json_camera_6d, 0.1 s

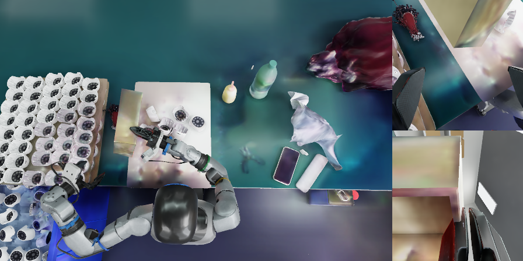R -219 -4 827, -90 -40 -19, 33 -31 -89, 4. L -373 140 864, 44 -48 76, 86 45 -21, 82. Camera 1087, -1 -29 -96
{"right": {"position": [-0.219, -0.004, 0.827], "rotation": [-0.295, 0.865, -0.406, 0.327, -0.308, -0.893], "gripper": 0.004}, "left": {"position": [-0.373, 0.140, 0.864], "rotation": [0.246, -0.753, -0.611, 0.865, 0.455, -0.213], "gripper": 0.082}}

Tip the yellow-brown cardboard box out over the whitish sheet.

{"right": {"position": [-0.241, -0.011, 0.802], "rotation": [-0.353, 0.876, -0.329, 0.011, -0.348, -0.937], "gripper": 0.000}, "left": {"position": [-0.373, 0.140, 0.864], "rotation": [0.246, -0.752, -0.611, 0.864, 0.456, -0.213], "gripper": 0.082}}
